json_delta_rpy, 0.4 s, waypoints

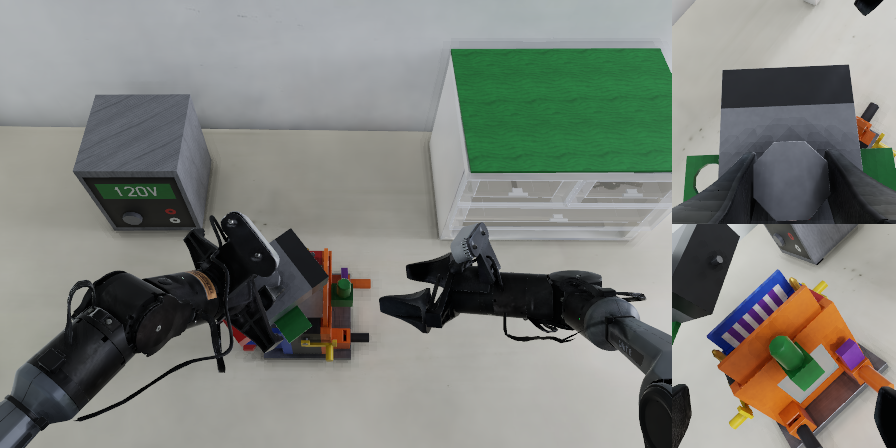R 313 -87 168, 23 89 -40, 72 -43 -55, 99. L 287 96 243, 50 -41 -76, -77 -62 -17, 36. Camera 4 4 865, 51 0 -86, 1 -100 0

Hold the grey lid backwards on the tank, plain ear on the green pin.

{"right": {"position": {"x": -13.8, "y": 33.1, "z": 26.5}, "rotation": {"roll": -13.2, "pitch": -11.4, "yaw": 13.2}, "grip": 1.00}, "left": {"position": {"x": -10.8, "y": 5.0, "z": -7.3}, "rotation": {"roll": 1.1, "pitch": -0.9, "yaw": -5.8}, "grip": 0.00}}
